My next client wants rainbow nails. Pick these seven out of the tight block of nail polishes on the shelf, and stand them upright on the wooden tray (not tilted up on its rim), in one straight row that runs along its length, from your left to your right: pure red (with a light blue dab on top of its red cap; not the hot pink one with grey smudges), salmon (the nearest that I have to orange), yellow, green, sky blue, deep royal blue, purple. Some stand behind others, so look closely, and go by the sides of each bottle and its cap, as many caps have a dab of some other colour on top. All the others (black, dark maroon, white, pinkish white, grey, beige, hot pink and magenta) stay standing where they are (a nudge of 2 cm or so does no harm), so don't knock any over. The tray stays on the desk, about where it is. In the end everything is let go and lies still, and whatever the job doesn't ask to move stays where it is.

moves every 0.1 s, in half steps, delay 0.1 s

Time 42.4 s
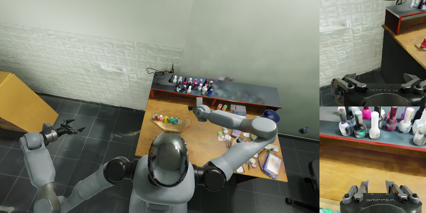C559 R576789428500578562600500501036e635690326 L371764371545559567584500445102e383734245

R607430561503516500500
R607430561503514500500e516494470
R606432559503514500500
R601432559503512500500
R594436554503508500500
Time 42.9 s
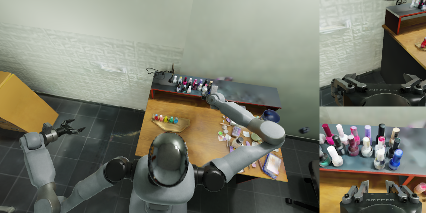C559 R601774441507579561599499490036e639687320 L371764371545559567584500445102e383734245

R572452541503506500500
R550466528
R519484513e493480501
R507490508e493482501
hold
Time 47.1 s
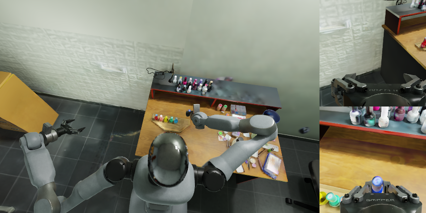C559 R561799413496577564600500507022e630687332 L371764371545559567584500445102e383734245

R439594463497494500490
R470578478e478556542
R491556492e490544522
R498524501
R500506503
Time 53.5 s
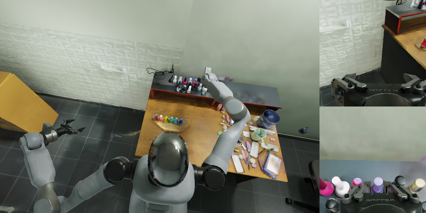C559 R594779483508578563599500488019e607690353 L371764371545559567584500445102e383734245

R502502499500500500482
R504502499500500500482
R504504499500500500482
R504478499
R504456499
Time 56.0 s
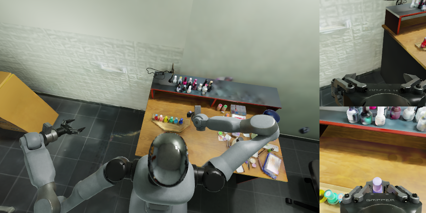C559 R565801411497577564600500505019e630684330 L371764371545559567584500445102e383734245

R485588471
R495558488
R500526500e499524508
R500510500e504514502
hold
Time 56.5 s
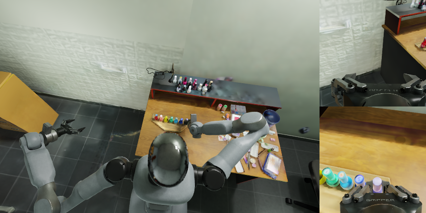C559 R563814406497578562600500506019e627692337 L371764371545559567584500445102e383734245

R498498504
R498498504
hold
hold
hold
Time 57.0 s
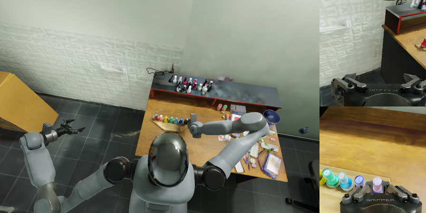C559 R563814407496578562600500506019e628693338 L371764371545559567584500445102e383734245

hold
R500512500
R501526502
R501528502
R503524500
R502512499500500500519
R500506497500500500519
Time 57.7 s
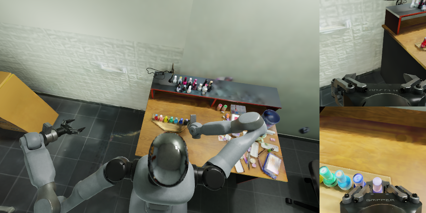C559 R563819408497578563600500506020e627695339 L371764371545559567584500445102e383734245

R499502498500500500517
R500504497500500500506
hold
R500502497
hold
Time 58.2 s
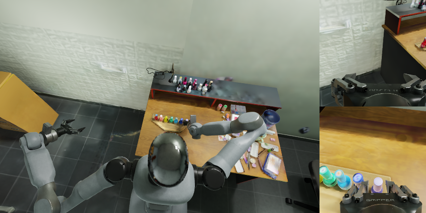C559 R563819408497578563600500506037e628694338 L371764371545559567584500445102e383734245

hold
R502478499
R502452499
R499412490501494502540
R496384477501488502540
R499382456501480502540
R499392440501474502536e567466369
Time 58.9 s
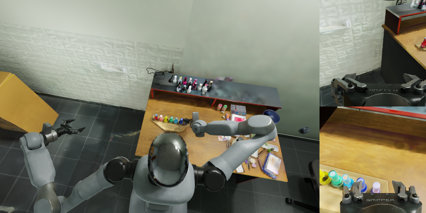C559 R563799402492578562599499514077e634686326 L371764371545559567584500445102e383734245

R501426449501482502525e552490395
R498448467503492503513
R498476483
R498490494
hold
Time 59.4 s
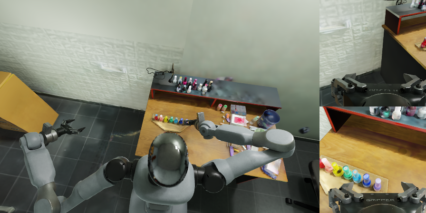C559 R564788395486578561597500523101e642682309 L371764371545559567584500445102e383734245

hold
hold
hold
hold
hold
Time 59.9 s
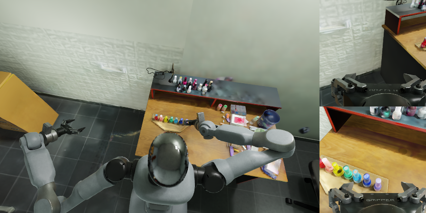C559 R564788395486578561597500523101e642682309 L371764371545559567584500445102e383734245

hold
hold
hold
hold
hold
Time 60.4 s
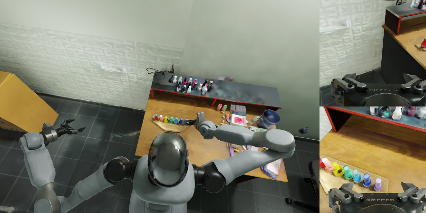C559 R564788395486578561597500523101e642682309 L371764371545559567584500445102e383734245

hold
hold
hold
hold
hold
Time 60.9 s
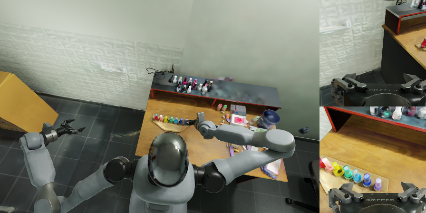C559 R564788395486578561597500523101e642682309 L371764371545559567584500445102e383734245

done
